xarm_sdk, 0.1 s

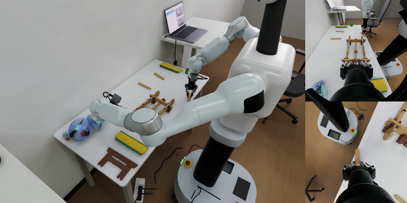R 365 -273 15, 0 0 -100, 92 40 0, 23. L 538 195 134, -9 -70 -71, -99 13 0, 17. Camera -2 800 962, 41 -62 -67, -84 -55 0
right.set_servo_cartesian([365.3, -272.7, 14.7, 180.0, -0.1, 113.6])
right.set_gripper_position(234)
left.set_servo_cartesian([538.0, 195.1, 133.5, -179.9, -44.9, -97.3])
left.set_gripper_position(172)

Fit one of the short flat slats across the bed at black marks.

right.set_servo_cartesian([365.3, -272.9, 14.7, 180.0, -0.1, 113.1])
right.set_gripper_position(0)
left.set_servo_cartesian([538.2, 195.2, 133.8, -179.8, -44.9, -97.5])
left.set_gripper_position(184)
